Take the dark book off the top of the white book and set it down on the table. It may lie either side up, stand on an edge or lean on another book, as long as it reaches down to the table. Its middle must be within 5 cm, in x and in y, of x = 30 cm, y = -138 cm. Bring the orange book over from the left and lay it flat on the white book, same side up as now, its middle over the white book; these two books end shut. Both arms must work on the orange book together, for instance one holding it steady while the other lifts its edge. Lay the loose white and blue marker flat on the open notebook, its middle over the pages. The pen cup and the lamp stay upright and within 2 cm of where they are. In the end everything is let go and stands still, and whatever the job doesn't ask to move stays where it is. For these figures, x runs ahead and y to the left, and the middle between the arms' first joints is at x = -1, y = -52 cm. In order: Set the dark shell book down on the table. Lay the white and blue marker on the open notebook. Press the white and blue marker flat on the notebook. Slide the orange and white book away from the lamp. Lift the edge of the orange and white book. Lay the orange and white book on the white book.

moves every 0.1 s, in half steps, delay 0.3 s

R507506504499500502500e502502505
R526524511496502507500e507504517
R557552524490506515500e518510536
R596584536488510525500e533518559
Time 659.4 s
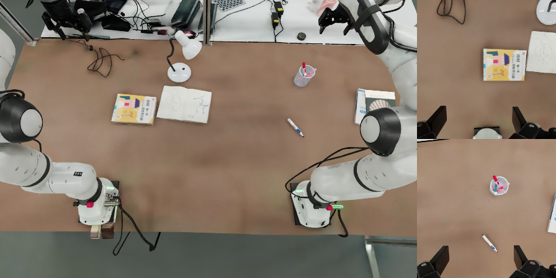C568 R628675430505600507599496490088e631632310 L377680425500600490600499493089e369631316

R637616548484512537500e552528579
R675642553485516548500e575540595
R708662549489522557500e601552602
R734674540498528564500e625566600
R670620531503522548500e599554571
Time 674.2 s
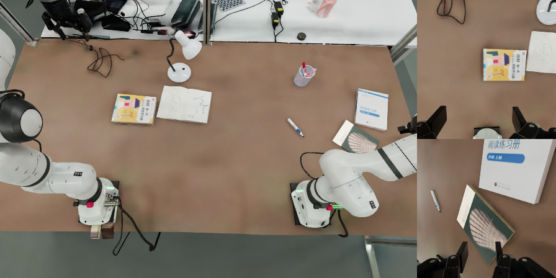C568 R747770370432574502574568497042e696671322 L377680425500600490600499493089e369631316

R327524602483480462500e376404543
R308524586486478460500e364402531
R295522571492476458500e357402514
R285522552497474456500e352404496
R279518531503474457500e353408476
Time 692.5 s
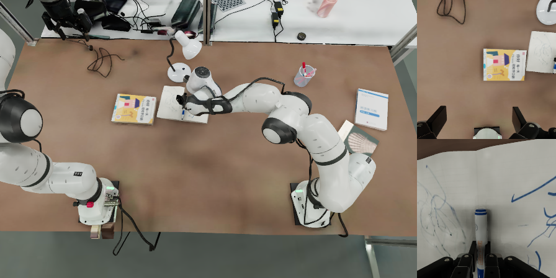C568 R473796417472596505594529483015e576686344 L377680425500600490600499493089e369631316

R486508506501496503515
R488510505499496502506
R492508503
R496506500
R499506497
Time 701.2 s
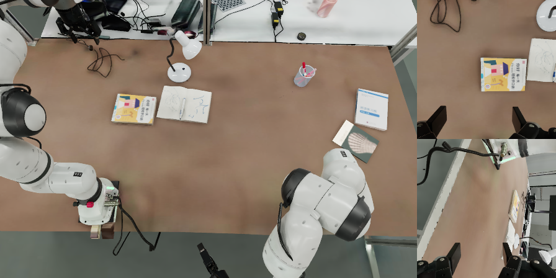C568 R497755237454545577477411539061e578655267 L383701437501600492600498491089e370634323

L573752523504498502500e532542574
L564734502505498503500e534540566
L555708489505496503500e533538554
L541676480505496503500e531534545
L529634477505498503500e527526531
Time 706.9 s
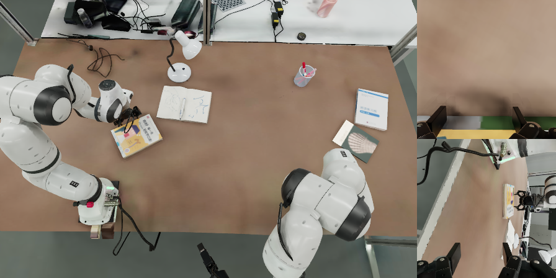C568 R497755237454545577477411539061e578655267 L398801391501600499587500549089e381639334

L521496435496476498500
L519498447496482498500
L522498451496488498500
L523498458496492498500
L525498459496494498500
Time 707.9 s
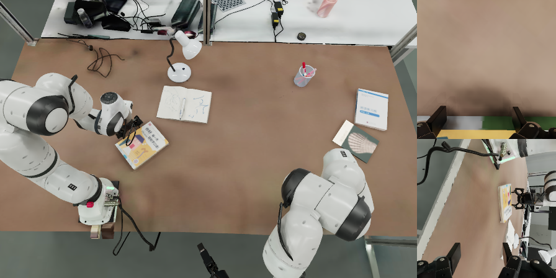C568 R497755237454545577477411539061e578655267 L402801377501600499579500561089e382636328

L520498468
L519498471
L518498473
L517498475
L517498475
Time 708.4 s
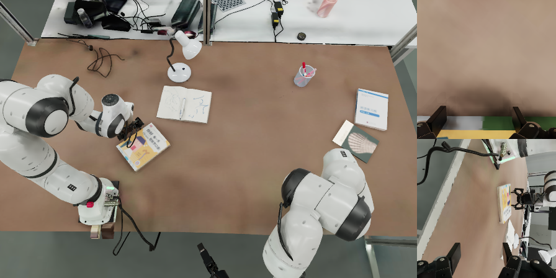C568 R497755237454545577477411539061e578655267 L404802375501600499579500561089e382636327

L513498478
L508496484
L503496490
L501496494
hold
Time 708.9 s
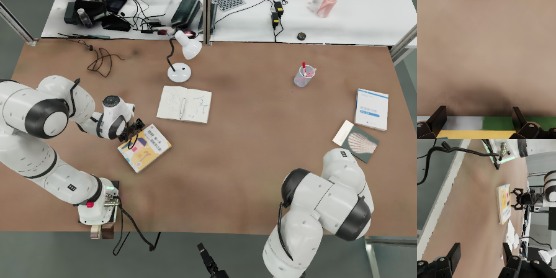C568 R497755237454545577477411539061e578655267 L405802373502600498578500562089e383636326

hold
hold
hold
hold
hold
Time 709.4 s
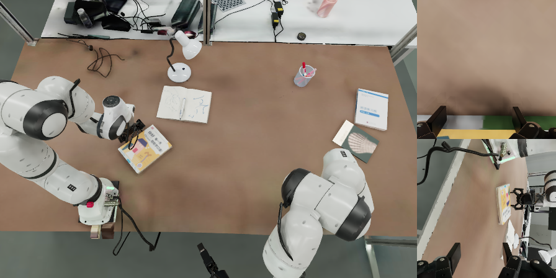C568 R497755237454545577477411539061e578655267 L406801372502600497578500563089e383636325

hold
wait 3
R493524505 L515500483
R486546511500502500500 L532502462
R477568515500504500500 L549502442
R470588516 L560502425
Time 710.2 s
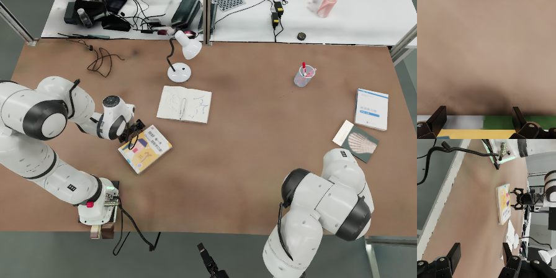C568 R497755237454545577477411539061e578655267 L406801372502600497578501563089e383636325

R466600514499506502500 L565502418
R463604511498508504500 L564502420
R462604508498508504505 L562502428504498500500
R462602506498508504505 L561502434504502500500
R462600506498508504506 L562502437504504500500
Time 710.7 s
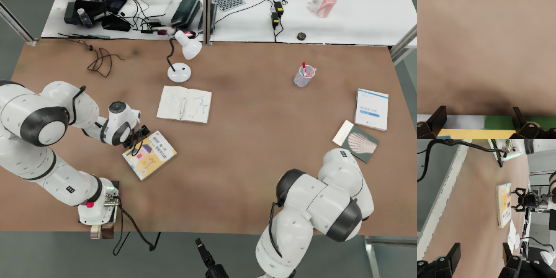C568 R494766242456544578477410537061e574660267 L415801360502600495580502560089e385635321

R461598507498508504500 L564500438504506500500
R460598509498508504500 L564500438505506498500
R460598514500508504500 L565500436505506498500
R461598516500508504500 L565502436506506496500
R462598519499508506500 L564502434506506496500
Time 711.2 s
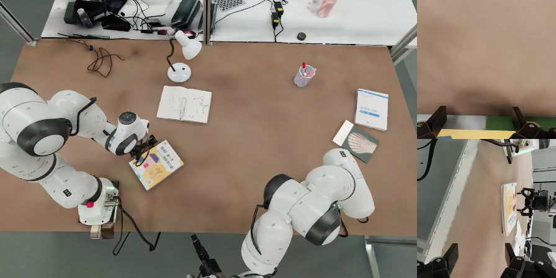C568 R488780246458543580478410537068e567670265 L425801348500600494583503555089e389635317

R463590522497508505500 L564502434506506496500
R463584524497508505500 L565504432504506496500
R471562517498506504500 L563504431504506496500
R481542506498506504500 L563504431504506497500
R488528496498504504500 L564506429504506497500
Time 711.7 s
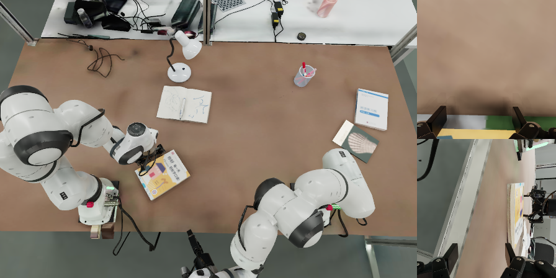C568 R483794251460542581479409537068e562680264 L435801336500600495587502549089e392634313

R492520494 L567506428504508497500
R495518493 L568508426504506497500
R496520496 L566508426
R497520496 L563510422
R496518498 L562512419
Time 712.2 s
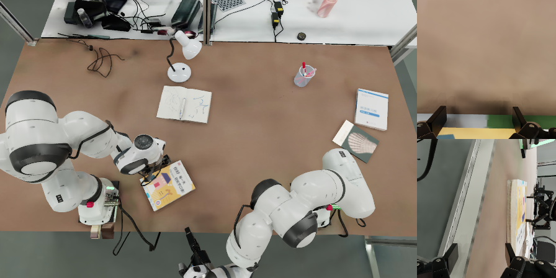C568 R481797253461542582480409537068e560684264 L442800324500600496590502544089e395634308

R498512499 L561514417
L564516416
R500496500 L564518416
R500492500 L565518414
R502490501 L564520416
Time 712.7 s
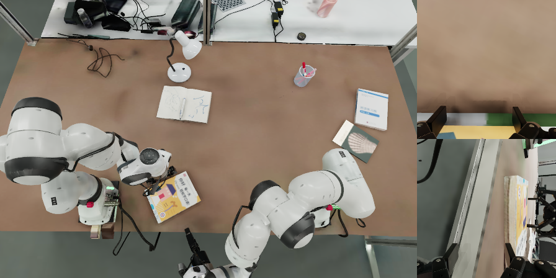C568 R481800252461543582481409538068e559686263 L450799309501600497591500542089e397635302

R504492502 L562520419
R503492504 L553520439
R503492504 L549520451
R504494502 L545520462
R504494502 L544520466
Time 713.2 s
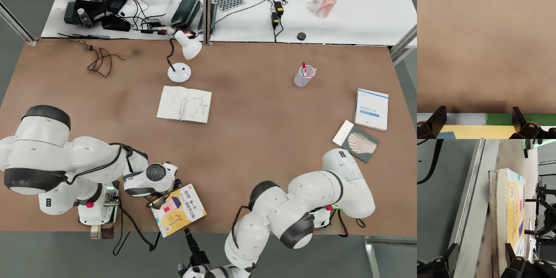C568 R480800252461542582482409538068e559687263 L456799295501600496591501541089e400636298

R502496501 L543520468
R502496501 L540520469
R502496501 L538520472
R504496502 L537520474
R504498502 L537520476
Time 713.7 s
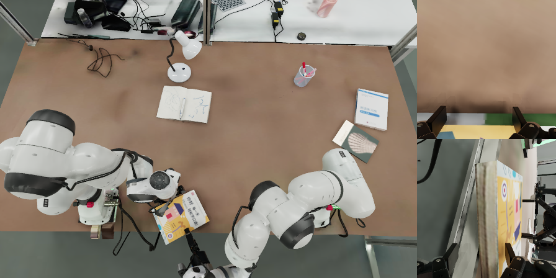C568 R480800252461542582482409538068e559687263 L460799288501600496591501541089e402636295

R504498502 L537520476
R504500502 L535520479
R504500502 L532522485
L530522488
L529522492
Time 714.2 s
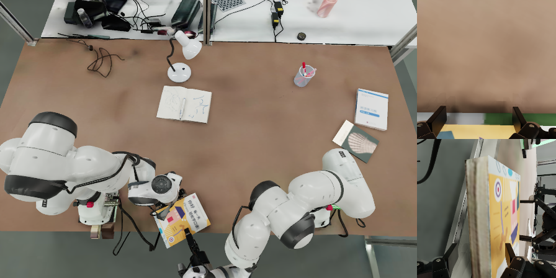C568 R480799252461542582482409538068e559686263 L461799285501600496591501541089e403637294

L529522492
L528520494
L525520495
L521518495
L514514498
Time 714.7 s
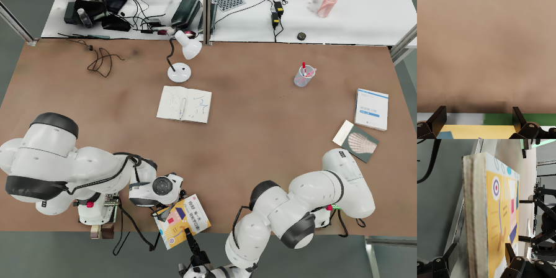C568 R481799252461542582482409537068e560686263 L462799284501600496591501541089e403637294

L510512498
L504506500
hold
hold
L499496502
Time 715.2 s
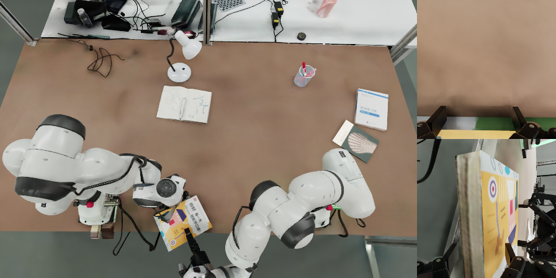C568 R481799252461542582482409537068e560686263 L465802283500600497591501542089e407639293

L497496501
L497496501
L497496501
L496496503
L497496501
L497496501
L497496501
R501498498 L499496497
R502494496 L502494492
R503490495 L504494488
R504488493 L504494487
R506486492500500500492 L505494485
R507484490500500500492 L507494486
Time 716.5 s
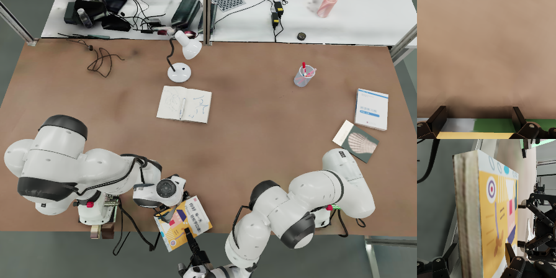C568 R480798252461542582482409537068e560686263 L465802282501600497590500543089e408639293

R510484489500500500480 L505496489
R512482488501500498488 L506496492
R512478490501500498477 L504496496
R507470495503500499488 L504496497
R504464500504502500460
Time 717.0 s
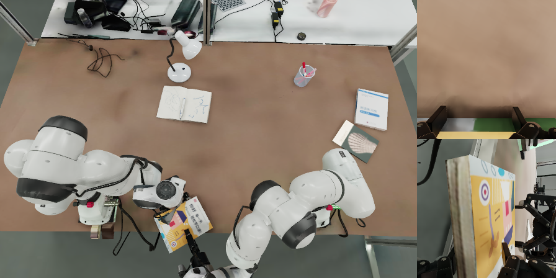C568 R481797251460543581482410539053e560685263 L466802281502600497590500544089e408639293

R504464502503502499460
R501462503503502499460 L500496500
R500460504503500499460
R498456508503500499460 L499496502
R499454511503500499461 L498496504
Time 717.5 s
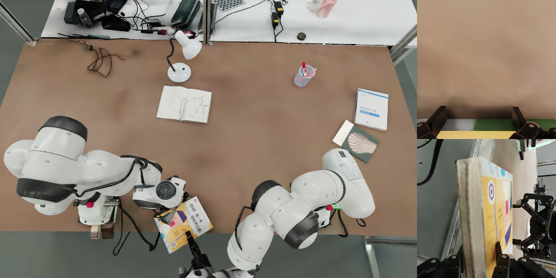C568 R482794249461543581482410539040e561682263 L466802281502600497590500544089e408639293

R497450514503502499462 L498496504
R496448518503502499464 L497496505
R494448521503502499466 L496496507
R494448526501502498467 L496496509
R496456522501502498469 L488482534
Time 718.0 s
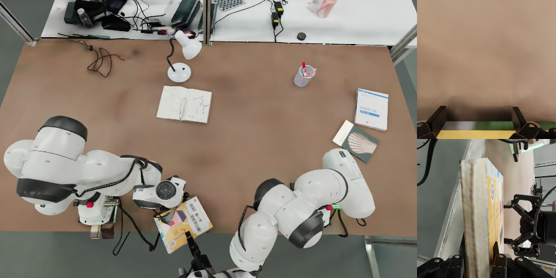C568 R481789249460542581482409538034e562679264 L466802281502600497590500544089e408639293

R497464519501502498470 L478468558
R499468515504502497471 L470456579
R497440510505500498471 L457432606
R498410504504500500471 L446412623
R496378503 L448392628
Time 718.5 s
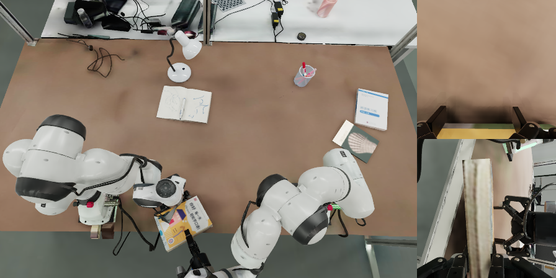C568 R481783251461543581482410540028e564674266 L466801284503600497590499544089e405638294

R496350504506498501490 L450378627
R496336507508498502490 L451374621
R499334511508498502490 L451374616
R503372513511498501490 L449392602
R503410513511500501490 L447410590
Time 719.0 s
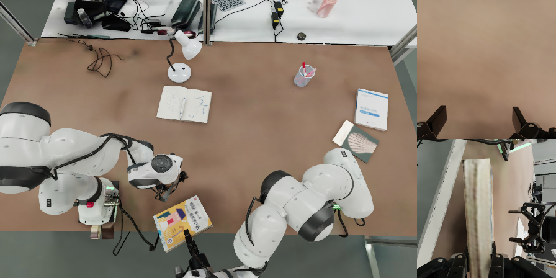C568 R480771251462546580481411542028e567668268 L463783307502600498590499544089e386632298

R503444513511500501490 L448426579
R502464510509500500490 L455452558498506504500
R498468508509500500490 L455454558498506504500
R496466507508500502490 L454452562498506504500
R494466504508500502490 L450446569498504504500
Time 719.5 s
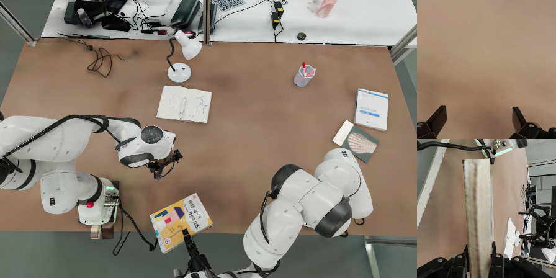C568 R481759251461545580481411541028e572660270 L458766322503600498589498545089e366629297

R491470500 L456452561
R490476497 L456448563
R490486497 L453446564497506501500
R492494498 L447440570496506503500
R494502499 L453450559496506503500
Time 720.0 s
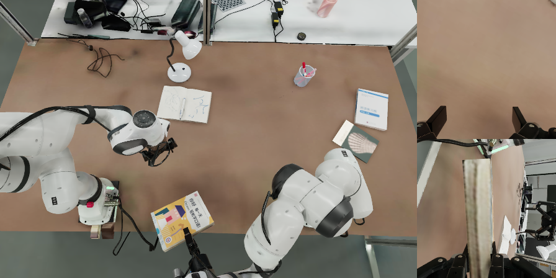C568 R482756252462543582481409538028e572660270 L452757333503600498589498545089e357630294

R495504497 L452448561
R496506498 L449448562
R498506499 L445444566
R498506499 L452454557
R498508499 L451452558
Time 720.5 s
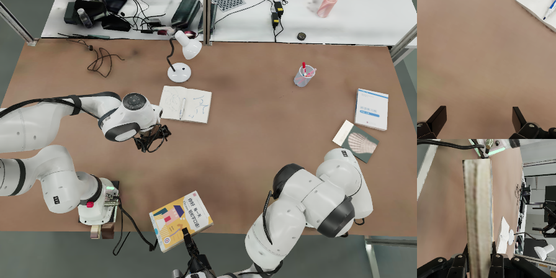C568 R481754252461542582482409538028e573659270 L446748344503600498590499544089e350632292

R498508499 L448450559
R501506498 L444448564
R501504498 L450454556
R498500499 L453458550
L457466541
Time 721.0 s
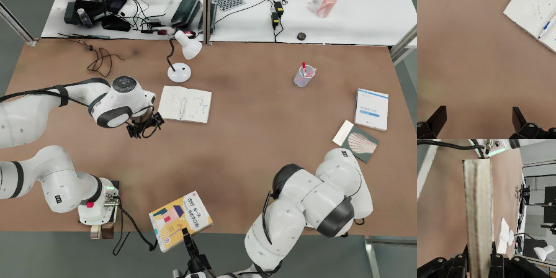C568 R481755252461542582481409537028e573659270 L439739355502600498590499544089e346633290

L460470536496506503500
L462474532496506503500
L466478528496506503500
L469480522498506504500
L471482519498506504500
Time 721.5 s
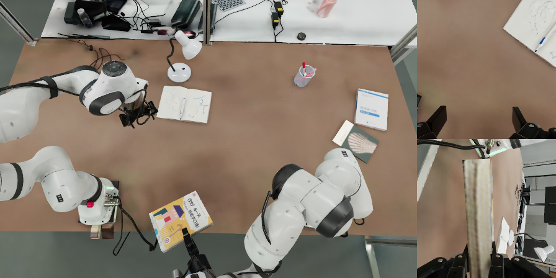C568 R480755252461542582481409537028e572660270 L434733362503600498589499545089e345633289

L471484517496506503500
L471484517497506501500
L471484517497506501500
L475488514496506503500
L478490509496506503500
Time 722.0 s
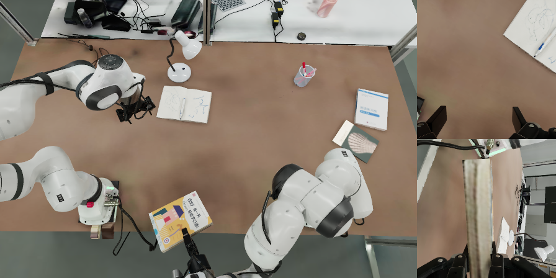C568 R480755252461542582482409538028e572660270 L432730366502600498589499545089e345633289

L479494505496506503500
L482496505496506503500
L482496505496506503500
L482496505496506503500
L484496505
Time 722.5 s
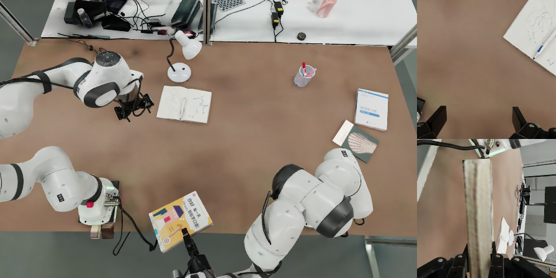C568 R480755252461542582482409537028e572660270 L431729367503600498589498545089e344633289

L489498504
L496500500
hold
hold
hold
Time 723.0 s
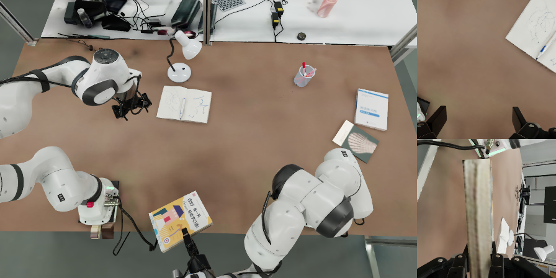C568 R480755252461542582482409537028e572660270 L428728368502600497590500543089e344633288

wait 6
R497502514500502500490e500498504
R489500555500510500490e496498518
R476500620501520498490e493494537
R468496700502534496490e490490564
R470494786503546495490e491486594
R483496733498538495490e496484581
R503492778495544491490e504478596
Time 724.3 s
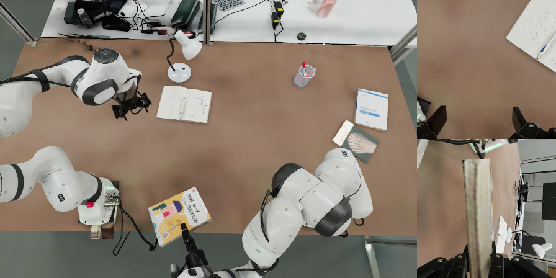C568 R478755260464540585484408536028e572660272 L428728368501600497591500542089e344633288

R538486825495552491490e518470607
R541482746495540491490e521470580
R577476813493550492490e533466601
R567484707492532494490e530470571
R620478780492548494490e544466591
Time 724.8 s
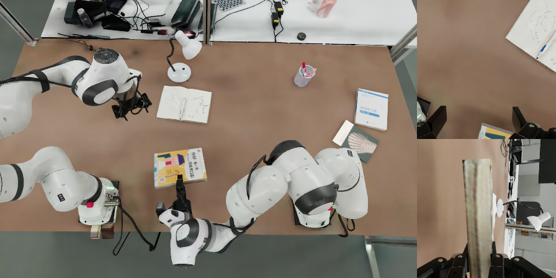C568 R476753320497535594496406535028e569659289 L428729367501600497591500542089e344633288

R599484696492532494490e538470563
R669476780492550494490e557464588
R636484699491536496490e549468564
R720474772490554497490e571462586
R672484688489538499490e559466561
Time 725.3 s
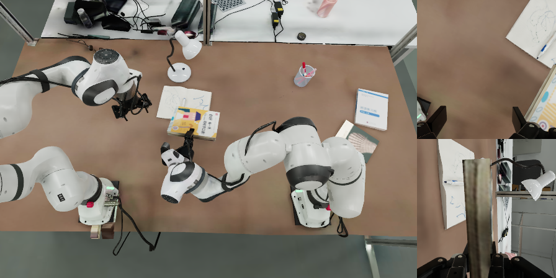C568 R490750365522535591504406535028e572657304 L428729367501600497591500542089e344633288

R766472743489554499490e583460579
R700482664488538501490e567466553
R801470703487556503490e592460566
R725482632487538503490e574466544
R827470655488556505490e599462553
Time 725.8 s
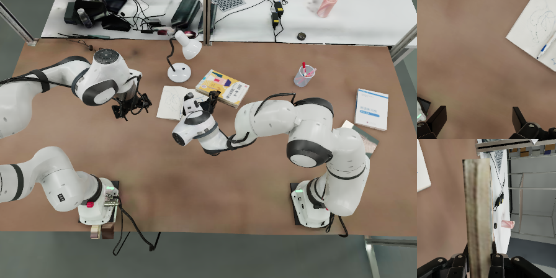C568 R524745412551534579514406531028e580655319 L428729367501600497591500542089e344633288

R740482597490538506490e577468534
R843470605491554509490e603464540
R749482561491536509490e581468522
R847472551490552511490e604466525
R748482522491536509490e580470510
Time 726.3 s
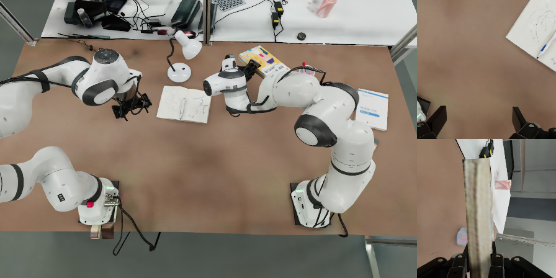C568 R581738446576535555526406524028e595651331 L428729367501600496591500542089e344633288

R835472503494552513490e600468509
R735484489494534513490e575474502
R814476461496548513490e595470498
R720488462496532513490e572474491
R783480428497542514490e589472488
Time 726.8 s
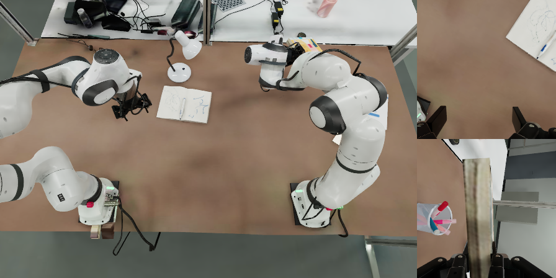C568 R633732455588536530533407515028e608648337 L428729367501600496591500542089e344633288

R697490441497528514490e564476483
R747482406499538515490e578474478
R773480376501544516490e586472471
R707486397502532514490e567476473
R711486381504532515490e568476467
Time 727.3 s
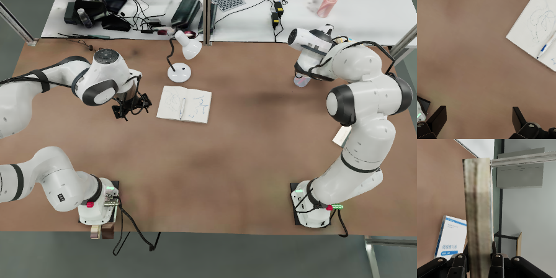C568 R683726447592539504539408504028e622646338 L428729367501600496591500542089e344633288

R680490379504528515490e560478465
R651492385504526515490e551480465
R609498411503518513490e537482469
R557504448503506513490e523486476
R514508480502498510490
